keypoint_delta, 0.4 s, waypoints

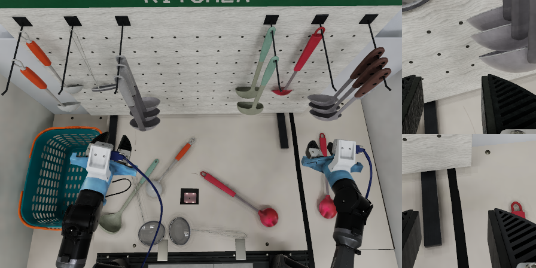R 393 795 231, 9 62 78, 99 0 -12, 43. L -236 707 225, 7 43 90, 97 19 -17, 36. Camera 1021, 1 95 32, 100 -1 0

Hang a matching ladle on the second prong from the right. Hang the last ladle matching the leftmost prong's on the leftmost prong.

R579535551495554441503553434 L601585528520585409521588443
